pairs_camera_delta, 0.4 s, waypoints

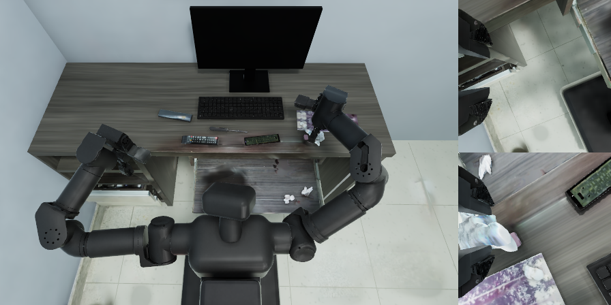R 383 -75 1157, 0 47 88, 49 -77 41, 44. L -402 59 1091, 0 48 88, -43 79 -43, 45. Camera 1159, 0 -48 -88

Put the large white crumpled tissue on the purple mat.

R: position x=+46 y=-79 z=+53 rotation rx=-0.7 ry=-8.5 rz=-16.2 grip=-44 | L: position x=+0 y=+0 z=+0 grip=+1
